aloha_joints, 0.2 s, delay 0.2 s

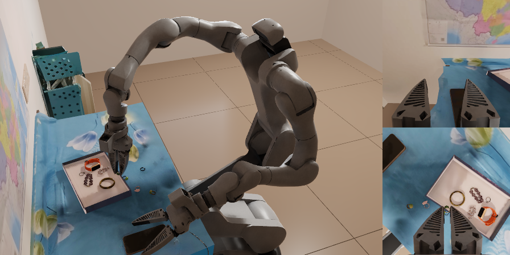R joints 41 -3 -135 -62 121 -60 8, 427 -41 68, 9 4 -99, 73 -68 4, 19. L joints 91 5 -17 -136 -7 48 -12, 423 336 95, 93 0 -38, 0 -100 0, 119. Base. Camera 525 1131 1060, -27 -78 -56, -95 33 0
[1.592, 0.090, -0.300, -2.367, -0.123, 0.835, -0.207, 0.99, 0.707, -0.053, -2.354, -1.089, 2.106, -1.043, 0.146, 0.16, 0.000, 0.000, 0.000]

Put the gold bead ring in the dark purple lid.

[1.592, 0.090, -0.300, -2.367, -0.123, 0.835, -0.207, 0.99, 0.672, -0.003, -2.345, -1.017, 2.115, -1.044, 0.134, 0.13, 0.000, 0.000, 0.000]
